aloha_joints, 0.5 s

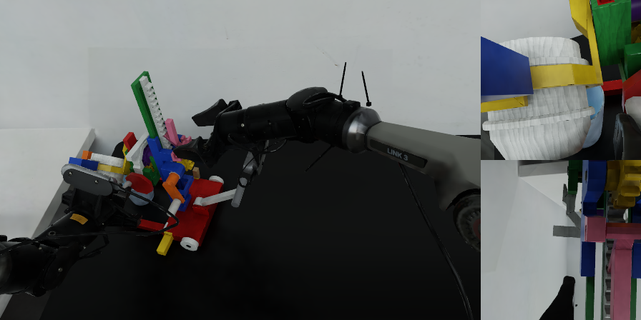R joints 33 122 -98 78 37 85, 420 127 272, 27 89 -37, -96 28 -2, 78. L joints 6 94 -25 20 -40 3, 383 280 163, 88 -15 -45, -27 -94 -22, 12. Camera 20 25 635, 68 3 -73, -1 -100 -4
[0.101, 1.644, -0.429, 0.354, -0.698, 0.054, 0.12, 0.575, 2.121, -1.706, 1.358, 0.651, 1.482, 0.78]

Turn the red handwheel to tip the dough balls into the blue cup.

[0.101, 1.644, -0.430, 0.354, -0.698, 0.054, 0.07, 0.577, 2.153, -1.703, 1.361, 0.637, 1.477, 0.77]
